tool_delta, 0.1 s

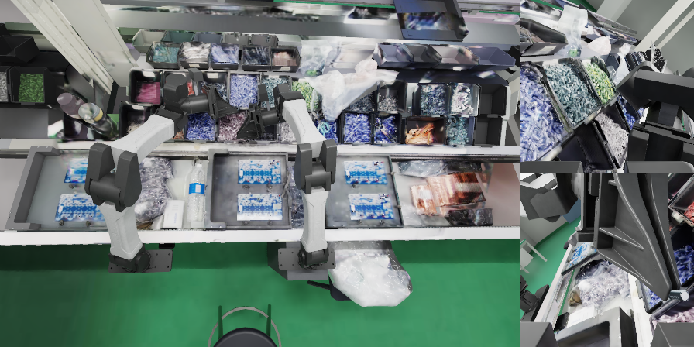R -26 737 379, -97 19 -17, -3 57 82, 24. L -49 698 453, 92 18 34, 38 -62 -69, 3. Camera 956, 6 95 31, 100 -6 0

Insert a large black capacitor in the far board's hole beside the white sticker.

R500493503502501504499 L483514480485497502497
